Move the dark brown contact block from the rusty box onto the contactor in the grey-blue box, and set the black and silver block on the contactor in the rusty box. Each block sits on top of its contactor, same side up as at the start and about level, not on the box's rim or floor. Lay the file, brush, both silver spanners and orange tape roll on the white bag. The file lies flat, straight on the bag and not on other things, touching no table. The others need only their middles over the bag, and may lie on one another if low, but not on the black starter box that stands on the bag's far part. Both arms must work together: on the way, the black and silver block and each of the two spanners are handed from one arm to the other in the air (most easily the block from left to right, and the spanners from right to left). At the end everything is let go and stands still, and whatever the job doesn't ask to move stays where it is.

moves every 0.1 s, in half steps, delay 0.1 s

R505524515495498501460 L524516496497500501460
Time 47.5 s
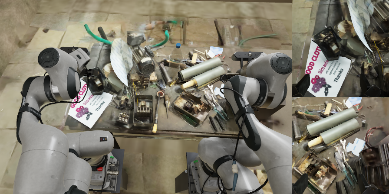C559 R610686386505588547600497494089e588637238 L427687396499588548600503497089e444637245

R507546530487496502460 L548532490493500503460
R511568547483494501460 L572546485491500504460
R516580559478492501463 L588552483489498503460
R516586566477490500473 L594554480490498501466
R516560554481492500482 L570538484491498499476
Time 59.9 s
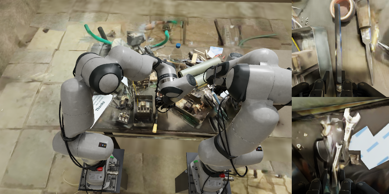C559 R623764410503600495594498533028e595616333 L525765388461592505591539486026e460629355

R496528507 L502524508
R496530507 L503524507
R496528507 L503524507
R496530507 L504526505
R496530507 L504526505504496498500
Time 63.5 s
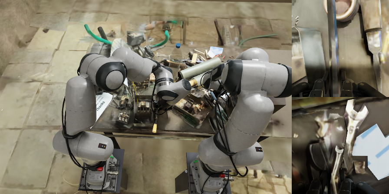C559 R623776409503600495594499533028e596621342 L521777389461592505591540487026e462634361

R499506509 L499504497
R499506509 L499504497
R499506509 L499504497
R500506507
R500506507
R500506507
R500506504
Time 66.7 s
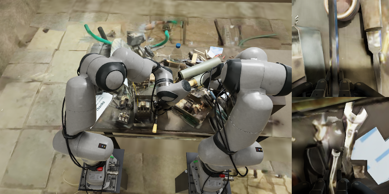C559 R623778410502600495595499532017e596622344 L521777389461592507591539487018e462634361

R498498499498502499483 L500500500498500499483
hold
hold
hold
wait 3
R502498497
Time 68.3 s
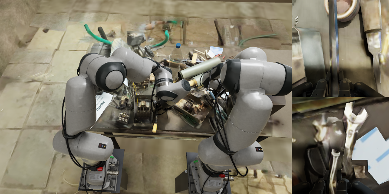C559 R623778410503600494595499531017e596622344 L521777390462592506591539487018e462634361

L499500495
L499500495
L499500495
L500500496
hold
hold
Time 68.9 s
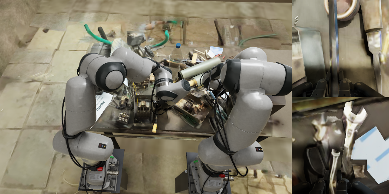C559 R623778410503600494595499532017e596622344 L521777389462592506591539487017e462634360

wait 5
R498468499 L500468500
R499436502 L500436500
R486394503500504500490 L499390502
R473358509502510501490 L493350508504502505490
R448348508502524501490 L472328511506502506490
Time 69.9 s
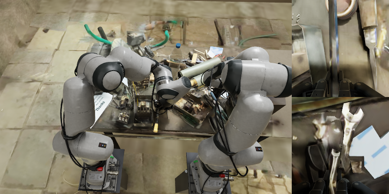C559 R623772410504600492595499531017e595620340 L523771388464593503592536487017e460630357

R430350504499538502490 L452322513508504507490
R426374499499542502490 L423358514507500504490
R429396497497540501490 L402396515506496501490
R436414498497536501490 L387430516504492500490
R453440497500526500490 L410458513504494500490
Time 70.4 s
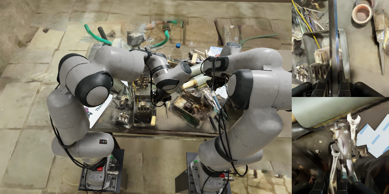C559 R612750412502599490600499509017e593613325 L516746390464593502592536487018e454617338

R451448500500526500490 L413474512505494499490
R446450500497528501490 L416482512504494498490
R436446501497530501490 L408486512502494497490
R444452503499524502490 L422486516504496498490
R437456504500524504490 L419484518505496496490
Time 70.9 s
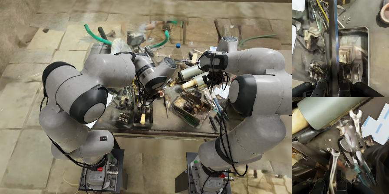C559 R604742411501599487600498490017e592611320 L500744391466594499594534492018e452612323

R431460502500528504490 L416484519505496496490
R420460501499532506490 L409484519505494496490
R429466501499526506490 L424484517504496498490
R422472502499526506490 L422484516504496498490
R417476501499528506490 L421486515502496497490
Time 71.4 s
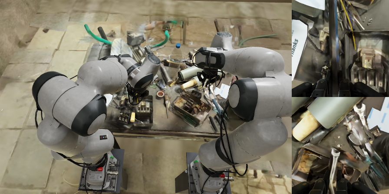C559 R594737412500599485596496474017e591611318 L484743393469595497595531495018e452610313

R408480500498532508490 L412486517503494495490
R420482501498526508490 L428488515502496497490
R417484501499526509490 L425488515502496497490
R415486502499528509490 L423488514502496497490
R407488502498532508490 L415488516501494494490
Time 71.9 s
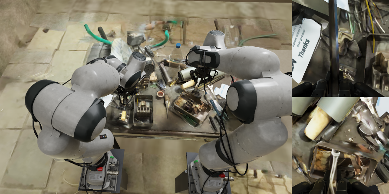C559 R582736411496599484591497458017e590611318 L469743395471596495596529499018e451610308

R420490501498526508490 L429488513500496496490
R417490501498528508490 L426490514500496496490
R414492504498530508490 L423490514500496496490
R406494504498532508490 L415490516500494496490
R419494507498526508490 L431490514500496496490
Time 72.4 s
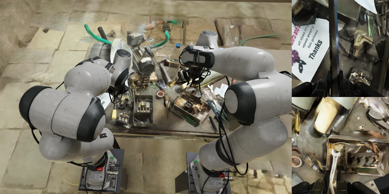C559 R569735411492598483581497442017e588611318 L454742397475597494597525503018e450610305

R418498508499526509490 L428492515500496496490
R414500511499530509490 L425492515500496496490
R407500511499534509490 L415492516500494496490
R419500514500528507490 L428492515
R415502516502528508490 L423492514499496497490
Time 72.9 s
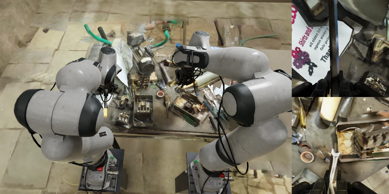C559 R556734409487598482570496429017e586611318 L439742399479597492597522507018e448609306

R412502517502530508490 L421494515499496497490
R405502517502534508490 L411494519498496496490
R420502517502528508490 L424496517
R417502517502528508490 L420498519498498496490
R412502517504530509490 L417502524498496496490
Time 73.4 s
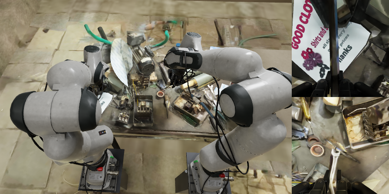C559 R543735409483597484557496418017e584611319 L425741400483598492598518511018e446609307

R405502517504534509490 L409504531498496496490
R419502514504528509490 L420504531
R417500513502528508490 L418508534495498497490
R413500515501532510490 L414514537494498499490
R406500516501534510490 L405518541494498499490
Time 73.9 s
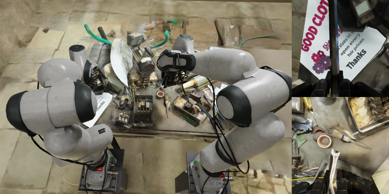C559 R530735410479597487542497409017e582612320 L411741401487599492598514515018e443609310

R418500516504528509490 L417518536494498499490
R416502515504530509490 L417530541
R413502515503532511490 L419542544
R405500514503536511490 L414552548495502501490
R421500515501528510490 L429546543495502501490
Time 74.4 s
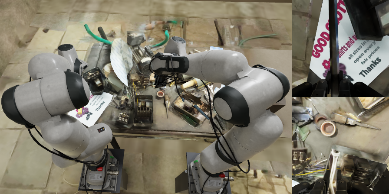C559 R517736410475596491525497403017e579612321 L398745405489599491598512518018e436610319

R422500513502528508490 L437560541495504501490
R421500515502528508490 L443574543495504504490
R416500515503532511490 L445586544495504504490
R428500515503526511490 L455576538495502504490
R438500514504522509490 L466580536495500504490
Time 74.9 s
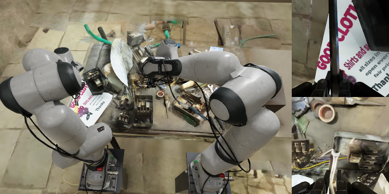C559 R505736410472596495509498400017e576613323 L389755409490599491598512516018e427613330

R449498514502518508490 L475578534495498504490
R456496515502518508490 L480576530495498504490
R458496514502516508490 L483570527495498504490
R466496514503512507490 L483554525497498505490
R469498512503510507490 L484546523497498505490
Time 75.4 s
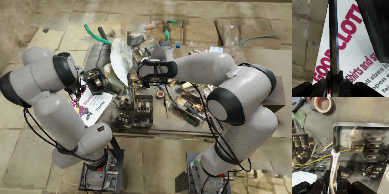C559 R498736410471596498500498400017e574614324 L387767411491599491598511515018e420617339

R472498511503508507490 L485538521497498505490
R474498512503508507490 L488536520496498507490
R475496510503506507490 L489534519496498507490e492524540
R477496512503506507490 L489534519496498507490
R477496512503506507490 L490528517497500505490
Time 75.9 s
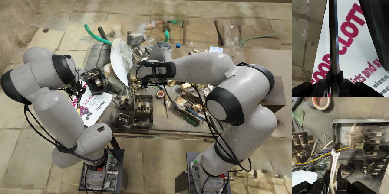C559 R496736410470595498497497400017e573614324 L386772412491599490598511516018e417620343

R479496511503504507490 L492528516497498505490
R481496512503504507490 L491528515497498505490
R481496512503504507490 L489526514497498505490
R484496511503504507490 L489522514497498505490
R484498511503504507490 L489518514496500507490
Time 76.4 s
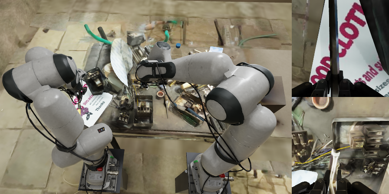C559 R496736411470595499497497400017e573614324 L386775413491599490598510516018e417622345

R484498511503504507490 L491514515496500507490
R484498511503504507490 L492512514498500508490
R484496511503504507490 L492512514498498508490
R484496511505504508490 L490512513496498507490
R485496510504502505490 L489512510497498505490
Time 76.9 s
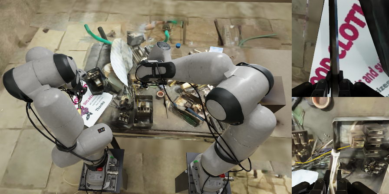C559 R495736411470595499496498400017e573615324 L386775413491599491598511516018e417622346

R487498506 L489512510497500505490
R490498505 L489512510497500505490
R490498505 L491512511497500505490
R491498506 L491512511497500505490
R491498506 L491512511497500505490
R492498505 L491512511497500505490
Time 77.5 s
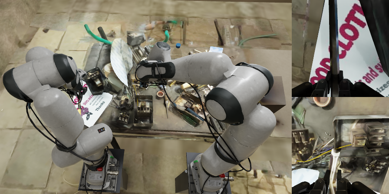C559 R495736411469595500496499400017e573615325 L386775413491599491598511516017e417622346

R492498505 L491512511497500505490
R493498503 L492510509497498505490
R493500503 L493508508
R495500501 L495506504
R496500502
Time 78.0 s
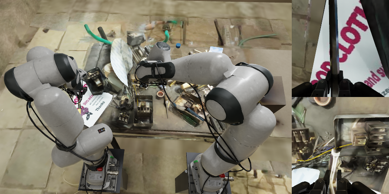C559 R494736412469595501495499400017e573615325 L386777415489599490598513516017e416623348

R496500502
R496500502
R496500502
R496498502
hold
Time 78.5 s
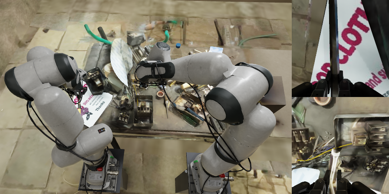C559 R494736412468595501495499400017e573615325 L385777415488599490598513516017e416624348

hold
hold
hold
hold
hold
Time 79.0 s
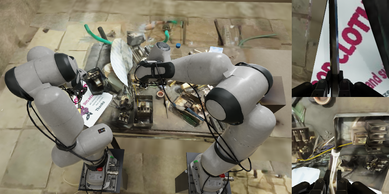C559 R494736412468595501495499400017e573615325 L385777415488599489598513517017e416624348

L501498498500500500534
L500498500500500500534
L500498500500500500533
L503500499500502500523
L504500498500502500513
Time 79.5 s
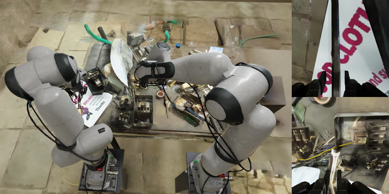C559 R494736412468595501495499400017e573615325 L385777415488599489598514517042e416623348

L504502498
L502502497
L502502497
L502502497
L502502497
L502502497
L502502497
L502502497
L502470497
L505440496
L515398495499488497500
L527364493498478496500
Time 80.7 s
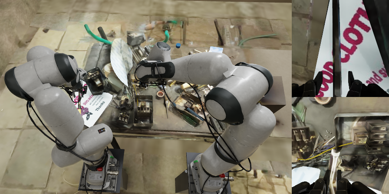C559 R494736412468595501495499400017e573615325 L384775415487598488598515517050e418622346

L553348490497466493500
L573346488496456491500
L593370489497450489500
L607396490497448489500
L612426493497450489500
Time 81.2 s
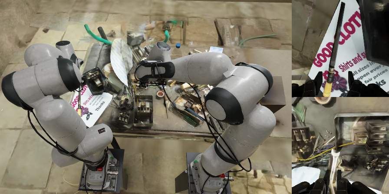C559 R494736412468595501495499400017e573615325 L393751413493598483592513538050e426614334

L611446495498454487500
L600460498498460487500
L597464498500462488500
L599464499500462488500
L600464500500462488500
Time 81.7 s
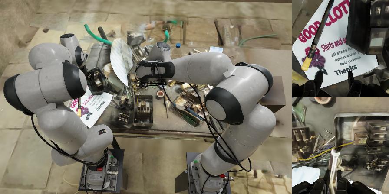C559 R494736412468595501495499400017e573615325 L410742413503598480579510560050e432612328

L603460500500462488500
L606460499500462488500
L604460498502462489500
L604460498502462489500
L604462495502460489500
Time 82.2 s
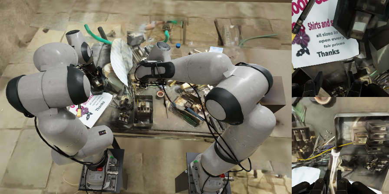C559 R494736412468595501495499400017e573615325 L428736414512597480564508576050e436611324

L600464493502462489500
L601464491503462490500
L601464491503462490500
L601464491503462490500
L601462491503460490500
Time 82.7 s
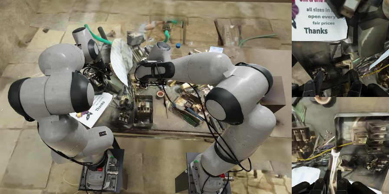C559 R494736412468595501495499400017e573615325 L445730414520596483546506589050e440610319

L601462491503460490500
L597464491505462491500
L597470494508460491500
L599476495508458491500
L588482497510460492500
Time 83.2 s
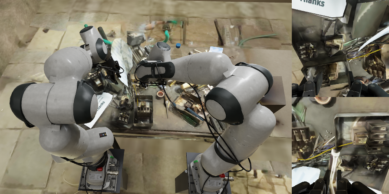C559 R494736412468595501495499400017e573615325 L464724413528595488525505597050e444609312

L579504497508470495500
L567520498508480498500
L556532501507486497500
L547534503507490497500
L532526505507492497500
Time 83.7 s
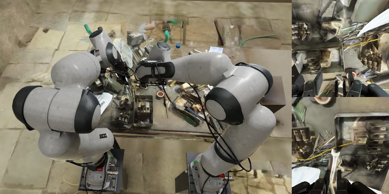C559 R494736412468595501495499400017e573615325 L477725412531595493512503599050e446609308

L524526507505494496500
L520526510505494496500
L519526511505494496500
L519528511505494496500
L520526510505494496500
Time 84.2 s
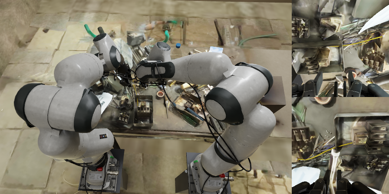C559 R494736412468595501495499400017e573615325 L481728411531595494512503599050e446609310

L515520509505494496500
L515520509504494498500
L513520510505494499500
L513518510505494499500
L511516509507496497500
